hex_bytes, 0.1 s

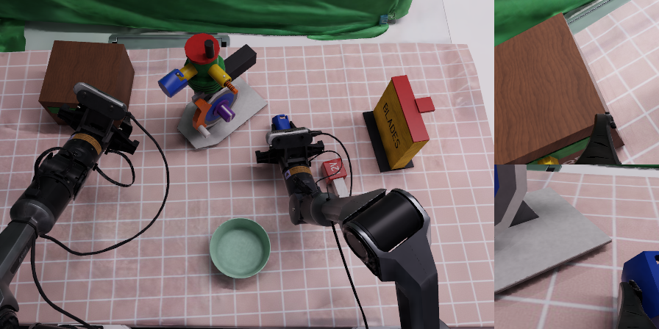R 88 883 438, -16 36 92, 98 0 17, 35. L -247 755 409, 10 57 81, 87 35 -35, 47. Camera 912, 1 93 37, 100 -1 0

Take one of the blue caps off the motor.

8158027F97FF80A800FFF7AD7AA8137F875F763888
